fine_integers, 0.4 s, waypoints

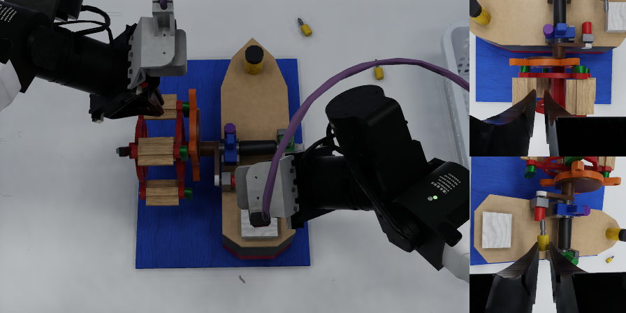R 255 -44 160, 20 75 -63, 89 12 44, 12. L 337 99 194, 6 -75 -65, -100 -6 -3, 9. Camera 4 4 860, 37 0 -93, 2 -100 1
25542,-4424,16023,-15007,-21118,-11670,1204,33694,9929,19380,17657,-16875,8327,938

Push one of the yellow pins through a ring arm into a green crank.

32173,-2295,17287,-14669,-22021,-13987,0,35301,9750,17368,17410,-16757,8114,884
